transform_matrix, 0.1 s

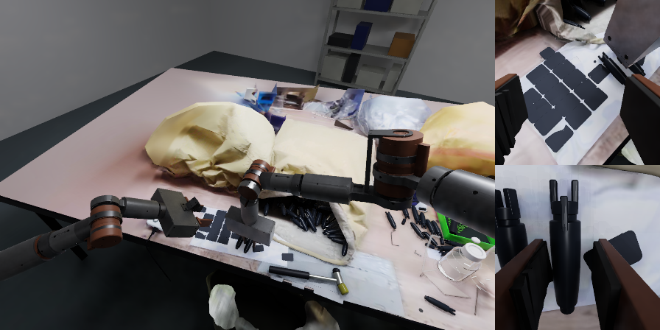R 573 -27 30, 9 -4 -99, -41 -91 0, 25. L 595 125 142, 39 -63 -67, -85 -52 0, 54. Base. Camera 152 -2 751, 74 -2 -67, -1 -100 1
right matrix: 0.905 -0.414 0.095 0.573 -0.412 -0.910 -0.040 -0.027 0.103 -0.003 -0.995 0.030; gripper: 0.025
left matrix: 0.345 -0.854 0.389 0.595 -0.573 -0.519 -0.634 0.125 0.744 -0.004 -0.668 0.142; gripper: 0.054
base: 0.000 0.000 0.000

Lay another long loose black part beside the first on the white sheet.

right matrix: 0.907 -0.412 0.090 0.570 -0.410 -0.911 -0.042 -0.032 0.099 0.001 -0.995 0.046; gripper: 0.022
left matrix: 0.344 -0.854 0.390 0.595 -0.573 -0.520 -0.634 0.125 0.744 -0.005 -0.668 0.142
